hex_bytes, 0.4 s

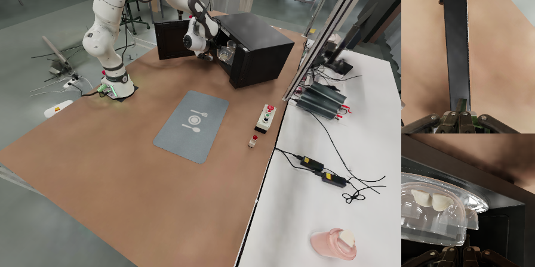R 174 618 1255, 62 39 68, -77 19 60, 6. L -111 472 1325, 0 100 0, -31 0 95, 0. Camera 772, 5 80 59, 100 -6 0

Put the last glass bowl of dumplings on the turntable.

76A7B1AC18258157DEFFF800800800800800800FF2
